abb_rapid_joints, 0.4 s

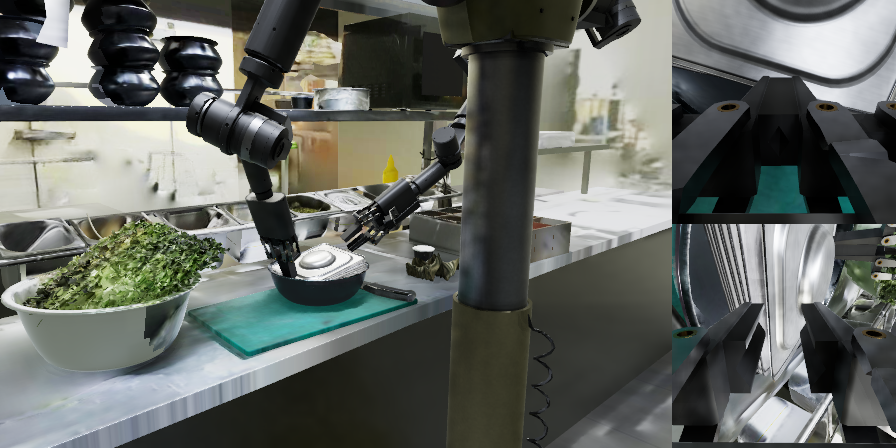R joints -31 96 -40 -67 -32 21 11, 385 47 143, 31 76 -58, -2 61 79, 22. L joints -101 -67 144 -95 -33 63 27, 385 235 97, 9 -37 -92, -97 -26 1, 0. Camera -590 922 444, 75 -63 -19, -65 -76 0
T_ROB_R: MoveAbsJ [-31.4,95.8,-40.0,-67.4,-31.7,20.9,11.3], vmax, fine, tool0;
T_ROB_R: g_MoveTo 22.3;
T_ROB_L: MoveAbsJ [-101.2,-66.8,143.8,-95.2,-33.1,63.2,27.1], vmax, fine, tool0;
T_ROB_L: g_MoveTo 0.0;

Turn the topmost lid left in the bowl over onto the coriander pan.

T_ROB_R: MoveAbsJ [-33.7,95.5,-38.2,-66.2,-33.6,20.9,10.7], vmax, fine, tool0;
T_ROB_R: g_MoveTo 23.9;
